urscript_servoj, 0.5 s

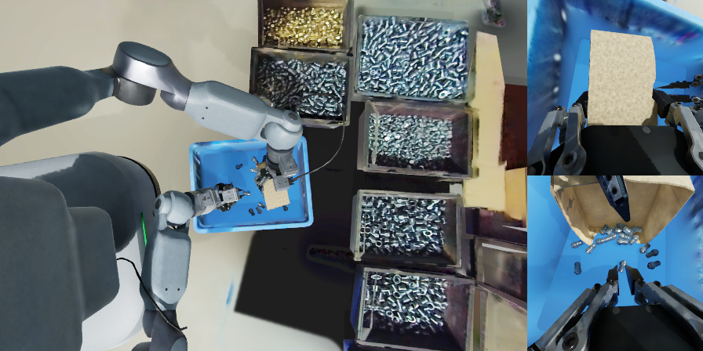R joints -46 82 -55 79 69 -2 66, 329 89 56, 58 5 -82, 10 -100 1, 15. L joints 28 -64 23 -58 8 19 69, 435 89 87, -16 -44 -88, -98 -7 21, 79. Camera 400 56 1058, 2 8 -100, 98 -18 0
servoj([-0.8014, 1.4263, -0.9534, 1.3761, 1.1980, -0.0423, 1.1541]) # right
rq_move(218) # right
servoj([0.4862, -1.1214, 0.4044, -1.0127, 0.1429, 0.3336, 1.2013]) # left
rq_move(56) # left

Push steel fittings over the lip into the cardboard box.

servoj([-0.7849, 1.3802, -0.9563, 1.4721, 1.2141, -0.1073, 1.1593]) # right
rq_move(219) # right
servoj([0.4692, -1.1384, 0.3958, -0.9689, 0.1238, 0.3671, 1.2254]) # left
rq_move(64) # left
